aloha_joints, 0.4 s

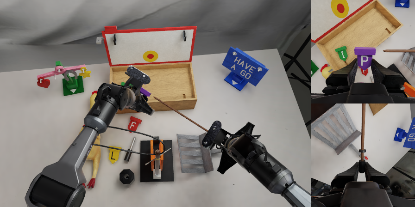R joints 28 83 -56 -19 61 -14, 274 -224 163, 28 -19 -94, 72 -61 34, 15. L joints -25 121 -104 -8 52 18, 467 55 157, 38 -29 -88, -65 -76 -4, 35. Camera 94 30 899, 43 -4 -90, -9 -100 0
[-0.439, 2.113, -1.819, -0.135, 0.903, 0.318, 0.35, 0.497, 1.441, -0.981, -0.339, 1.064, -0.242, 0.15]

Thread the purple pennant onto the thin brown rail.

[-0.457, 2.097, -1.820, -0.108, 0.907, 0.274, 0.00, 0.497, 1.441, -0.981, -0.339, 1.064, -0.242, 0.00]
